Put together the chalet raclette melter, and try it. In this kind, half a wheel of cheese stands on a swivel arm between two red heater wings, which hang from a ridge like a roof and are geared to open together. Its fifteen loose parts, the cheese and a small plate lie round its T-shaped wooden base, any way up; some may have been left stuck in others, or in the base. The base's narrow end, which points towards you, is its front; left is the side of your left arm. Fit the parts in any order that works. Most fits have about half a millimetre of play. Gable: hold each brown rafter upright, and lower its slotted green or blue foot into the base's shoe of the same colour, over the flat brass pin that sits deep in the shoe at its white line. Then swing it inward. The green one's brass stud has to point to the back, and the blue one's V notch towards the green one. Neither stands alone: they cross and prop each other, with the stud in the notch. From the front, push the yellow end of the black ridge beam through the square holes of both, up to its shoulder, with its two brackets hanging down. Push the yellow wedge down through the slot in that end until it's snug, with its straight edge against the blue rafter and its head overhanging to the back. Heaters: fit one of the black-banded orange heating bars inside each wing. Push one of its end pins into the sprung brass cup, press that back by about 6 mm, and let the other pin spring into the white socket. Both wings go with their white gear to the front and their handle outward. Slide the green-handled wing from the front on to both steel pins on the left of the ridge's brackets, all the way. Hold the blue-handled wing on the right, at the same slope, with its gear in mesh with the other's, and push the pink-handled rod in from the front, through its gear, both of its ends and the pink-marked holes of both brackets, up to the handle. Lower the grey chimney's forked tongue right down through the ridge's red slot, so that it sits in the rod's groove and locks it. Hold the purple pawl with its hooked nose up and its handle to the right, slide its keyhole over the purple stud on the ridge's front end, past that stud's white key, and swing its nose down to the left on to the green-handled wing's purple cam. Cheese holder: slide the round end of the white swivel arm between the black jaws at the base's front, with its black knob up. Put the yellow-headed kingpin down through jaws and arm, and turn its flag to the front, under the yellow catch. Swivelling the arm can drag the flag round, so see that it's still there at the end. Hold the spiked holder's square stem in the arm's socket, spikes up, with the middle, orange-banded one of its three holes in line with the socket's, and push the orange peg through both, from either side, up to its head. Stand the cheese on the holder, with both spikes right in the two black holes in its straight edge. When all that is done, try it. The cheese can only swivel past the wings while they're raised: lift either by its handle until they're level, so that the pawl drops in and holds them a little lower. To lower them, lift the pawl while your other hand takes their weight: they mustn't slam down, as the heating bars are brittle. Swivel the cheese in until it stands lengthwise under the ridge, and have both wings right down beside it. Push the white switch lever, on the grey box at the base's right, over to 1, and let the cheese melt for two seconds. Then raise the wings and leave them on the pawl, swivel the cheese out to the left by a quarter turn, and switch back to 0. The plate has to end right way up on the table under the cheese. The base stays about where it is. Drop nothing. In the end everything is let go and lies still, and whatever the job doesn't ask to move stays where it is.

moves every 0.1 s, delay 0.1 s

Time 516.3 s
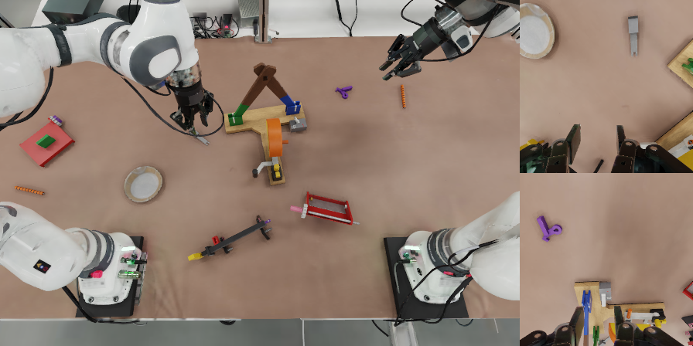C570 R592669398449586491517500401032e624569291 L446674350498597477566518573040e377565276

R500499494 L484500452494518496500
R500501495 L484501448493520495500
R500500495 L483503443492524495500
R500500496 L483504440492525495500
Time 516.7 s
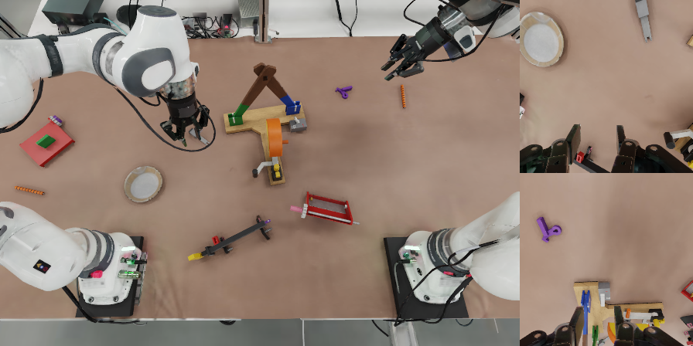C570 R593668397449586491517500401032e625568290 L441675340494596473580521557040e375564271

R500500496 L484505439492526495500
R500499496 L485505439492526495500
R500499496 L486506439492526495500
R500499496 L487507440492525495500
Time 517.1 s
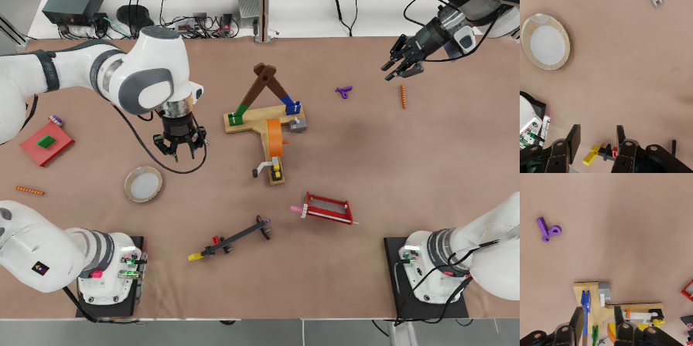C570 R593669397449586491517500401032e625568290 L436678326488594469592523532040e372564266

R500499496 L489508441492525495500
R500499496 L490508442492526495500
R499499496 L491509443492526495500
R498498497 L492510444492526495500
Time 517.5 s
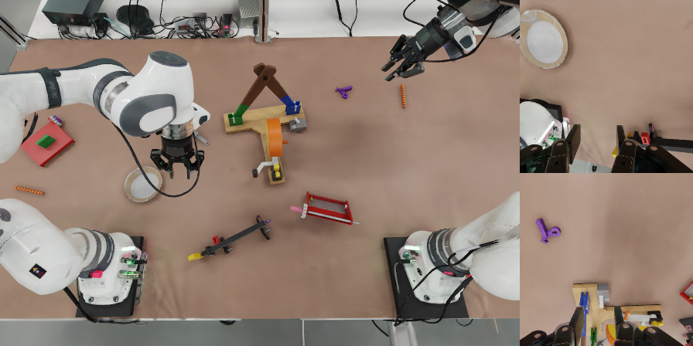C570 R593669396450586490518500402032e625568290 L434681313480592467597522504040e370563262

R499499498 L493511445491526495500
L493511445491526496500
L495512446491525496500
L496512447492525496500
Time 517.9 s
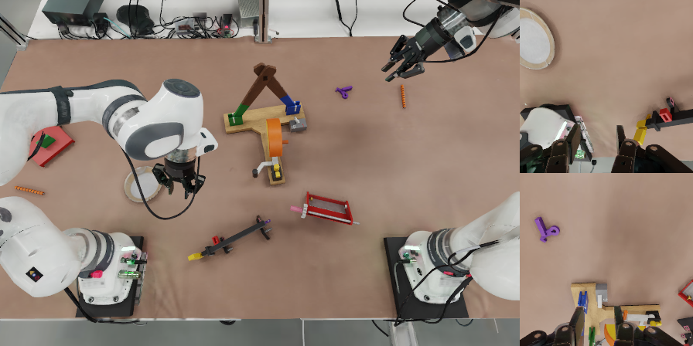C570 R593668396450586490519500402032e625568289 L433685301472590467595520476040e369563260

L498514448492525495500
L499515450492526495500
L502518452492526495500
L504520453492525495500
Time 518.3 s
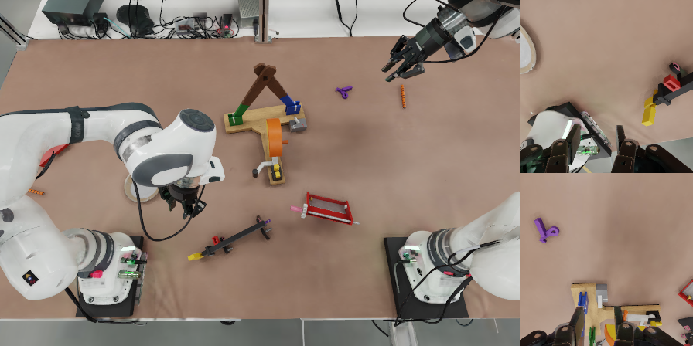C570 R593669396451586490518499402032e626568289 L433689288465588470585516450040e369564259

L507523454491525496500
L510526454491525496500
L513528457490524497500
L514528461490521498500
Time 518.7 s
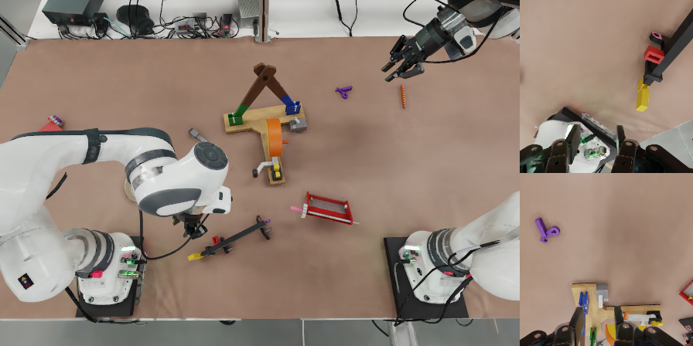C570 R593668396451586491518500402032e626568289 L435694277460588476568511428040e371564259

L514524467491517498500
L515520473492514499500
L514516478493511499500
L512513482494510499500
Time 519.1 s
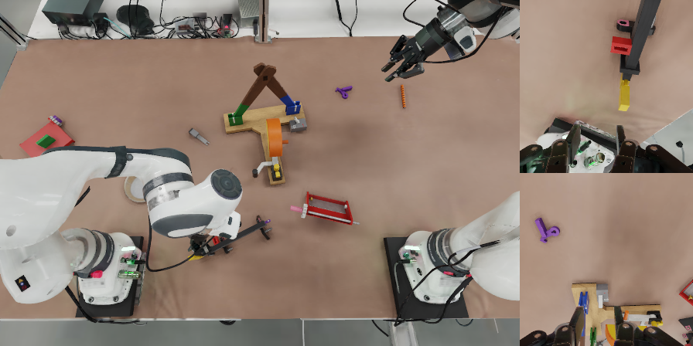C570 R593668396451586491518500402032e626568289 L438700269456587479554506416040e378564262

L510512486495508499500
L508510488496507499500
L506510490497507499500
L506509490497507499500
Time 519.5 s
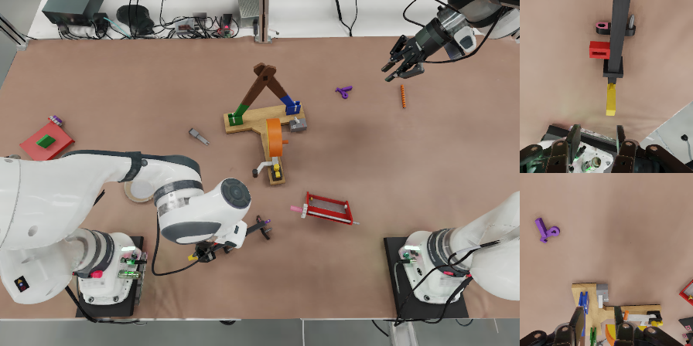C570 R593668396451586491518500402032e626568289 L441702266455587478548503412040e382565264

L505509491498507499500
L504509492498506500500
L503507494498505500500
L501506496498504500500
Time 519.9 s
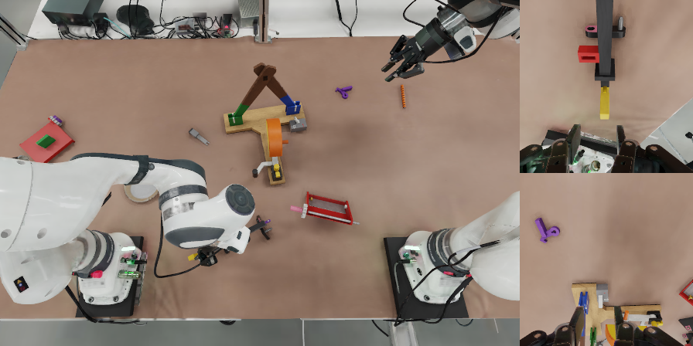C570 R593668396451586491518500402032e626568289 L443704264455587479544502410040e384565265

L500505497499503500500
L500504497
L500504497
L500504497
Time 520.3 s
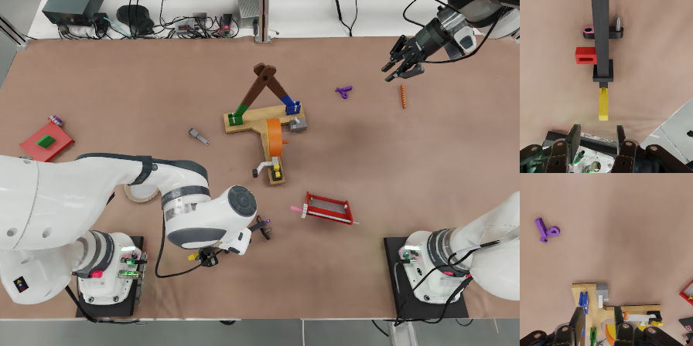C570 R593668396451586491518500402032e626568289 L443704264454587480543501410040e385565266

L499504497
L499504496
L499504496
L499504496
L499504497
L499504497
L499504497
L499503498
L499503498
L499503498
L499502499
L499502499
L499502499
L493512497
L488523494500501498500
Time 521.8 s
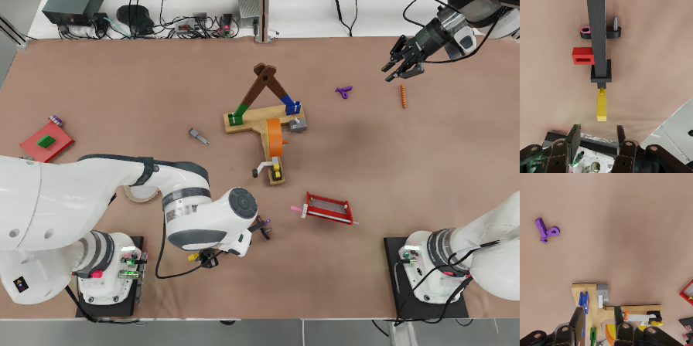C570 R593668396451586491518500402032e626568289 L443705263454587480542501409040e386566266

L487522494
L483524493
L483522494501501499500
L485521494
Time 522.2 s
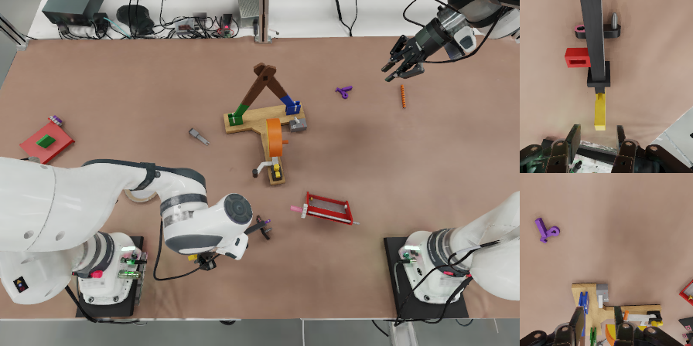C570 R593668396451586491518500402032e626568289 L441711262455587481541501409040e388566267

L486518495
L488515496
L489513497
L490511498501500499500
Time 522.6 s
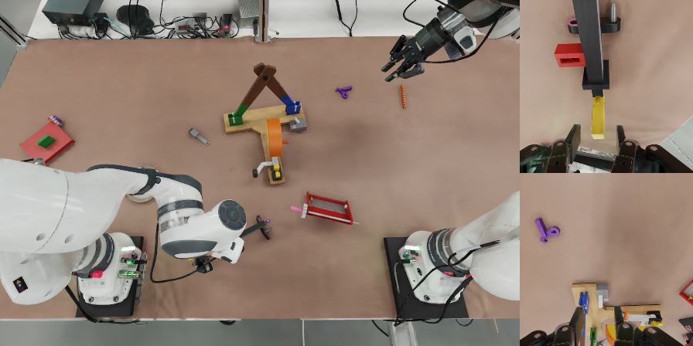C570 R593668396451586491518500402032e626568289 L438716260456588481540501409040e390566267

L491510498
L491509498
L491509498
L491510498
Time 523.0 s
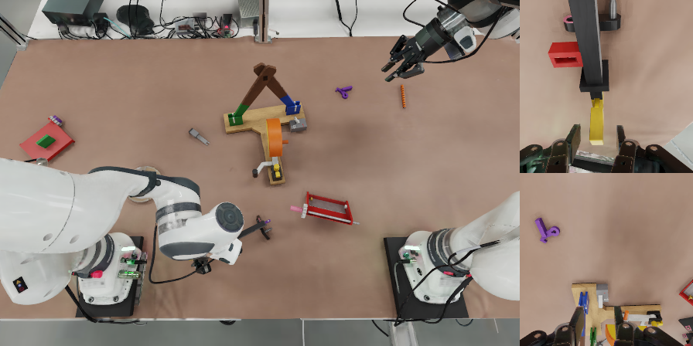C570 R593668396451586491518500402032e626568289 L437718259456588481540500408040e391567268

L492508499
L492506500
L494503500
L494502501
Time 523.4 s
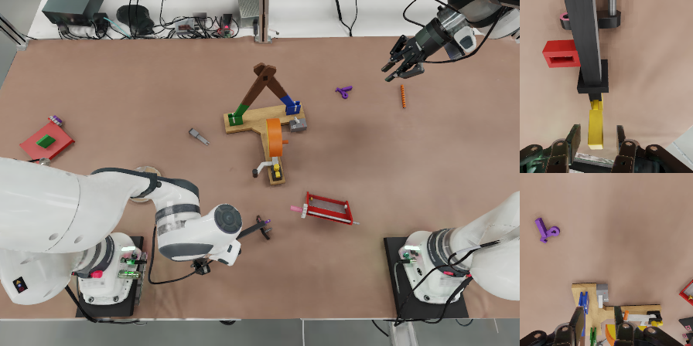C570 R593668396451586491518500402032e626568289 L436720259456588481540500408040e392567268

L495502501
L495502501
L495502501
L494502501
L494502501
L495501501
L496501501
L496500501
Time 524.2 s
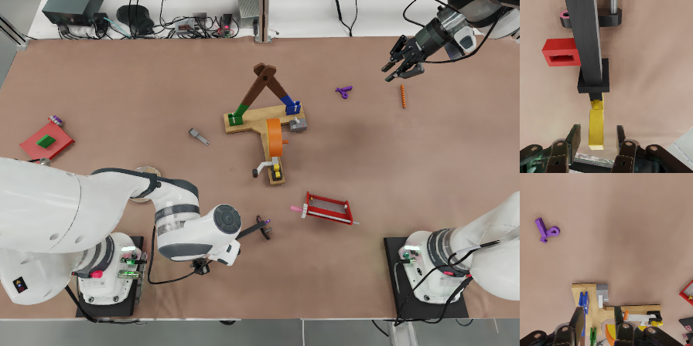C570 R593668396451586491518500402032e626568289 L436720259456588481540500408040e392567268

L496500501
L496500501
L496500501
L496500501
L497500501
L498500501
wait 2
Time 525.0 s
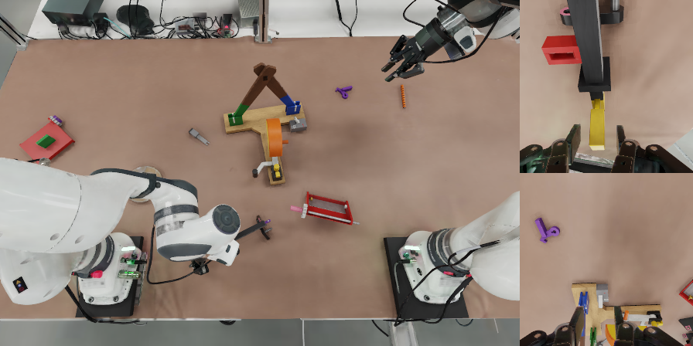C570 R593668396451586491518500402032e626568289 L435721259456588481540500408040e392567268

hold
hold
hold
hold
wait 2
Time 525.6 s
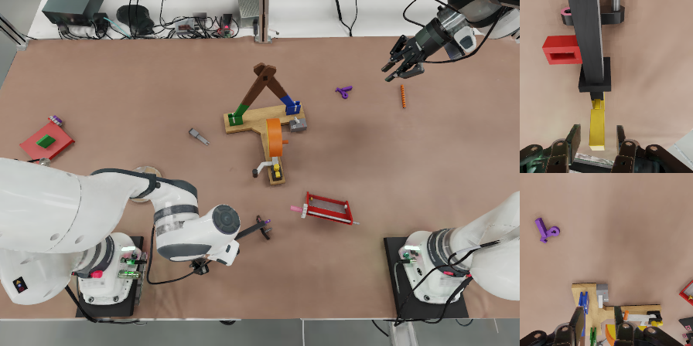C570 R593668396451586491518500402032e626568289 L435721259456588481540501409040e392567268

hold
L499498501501500500460
L499498501501500500460
L500498501500500500461
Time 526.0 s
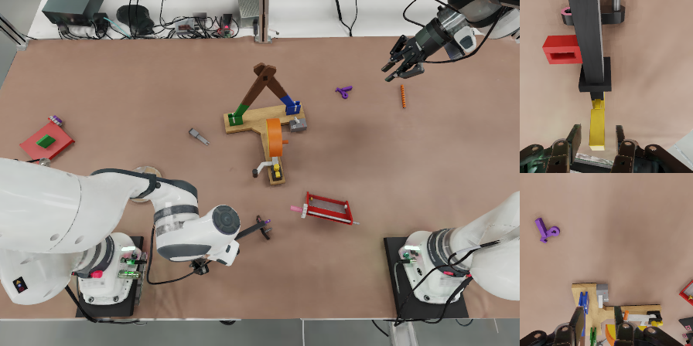C570 R593668396451586491518500402032e626568289 L435721259456588482541501409030e392567268

L500498500500500500478
L500498500500500500486
L500498501500500500486
L500498501500500500486
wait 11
L498496499
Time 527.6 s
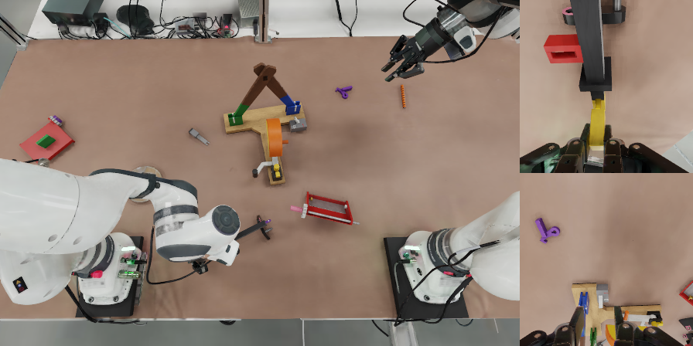C570 R593669396451587491518500402032e626568289 L435721259456588482541502409014e391567268

L497494499
L497493499
L497491498
L497490497
L498491496
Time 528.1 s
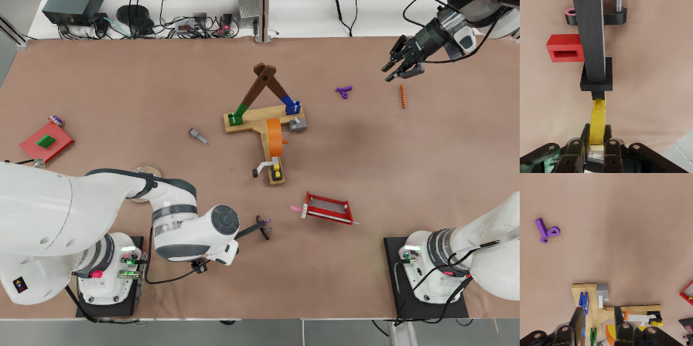C570 R593669396451587491518500402032e626568289 L434719260456588483540503409014e389566267

L499491494
L499491493
L499492492
L499491492
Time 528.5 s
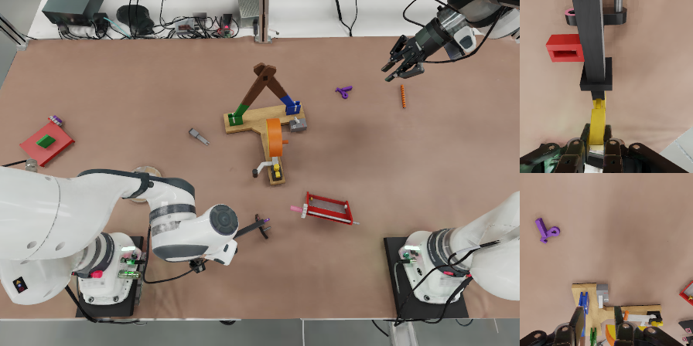C570 R593669396451587491518500402032e626568289 L434717261455588484540504408014e387566265

L499490491497499499490
L500491490497499499490
L500490490497500499490
L499489490497500499490
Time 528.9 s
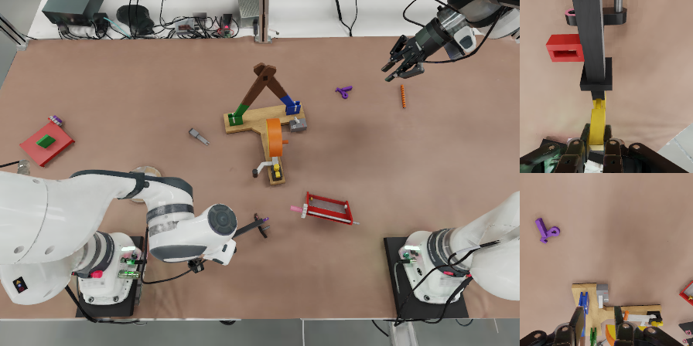C570 R593669396451587491518500402032e626568289 L433715261455588485540505409014e385565264

L500490490496500499490
L500490490496500498490
L500490489496500498490
L500491489497500498490
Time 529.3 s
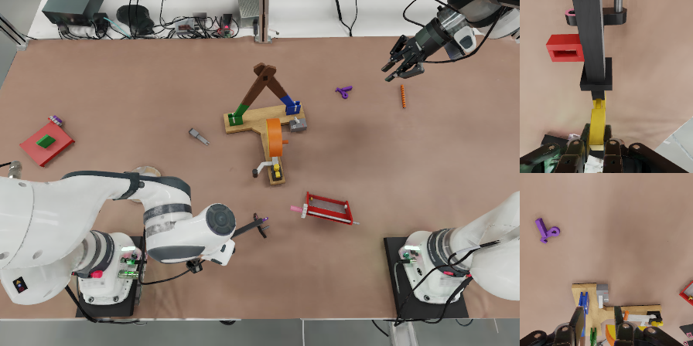C570 R593669396451587491518500402032e626568289 L432712260455588485540505408014e382565262

L500490489497500499490
L500489489497500499490
L500491489496499499490
L501490488496499498490
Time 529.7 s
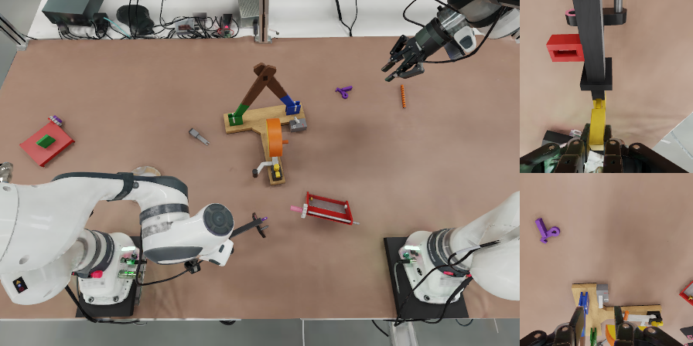C570 R593669396451587491518500402032e626568289 L432710260455588485540505409014e379564260

L501490488496500498490
L501491489496500498490
L501493489496500499490
L502495489496500499490
